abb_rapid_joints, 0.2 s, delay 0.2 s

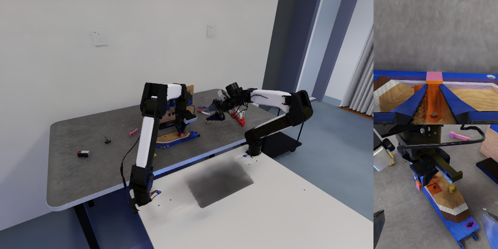R joints 11 42 32 -27 -42 -29, 211 -146 172, 43 76 -49, 87 -49 0, 87. L joints -52 120 104 -72 -1 125, 264 -16 75, 0 0 -100, -7 100 0, 10. Camera -577 430 666, 75 -43 -49, -50 -87 0
T_ROB_R: MoveAbsJ [10.5,42.0,32.0,-27.2,-42.5,-29.3], vmax, fine, tool0;
T_ROB_R: g_MoveTo 87.4;
T_ROB_L: MoveAbsJ [-51.8,119.7,104.1,-72.1,-1.4,124.8], vmax, fine, tool0;
T_ROB_L: g_MoveTo 10.3;

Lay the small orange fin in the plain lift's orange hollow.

T_ROB_R: g_MoveTo 88.2;
T_ROB_L: MoveAbsJ [-52.4,120.1,102.7,-70.5,-1.9,125.8], vmax, fine, tool0;
T_ROB_L: g_MoveTo 0.0;
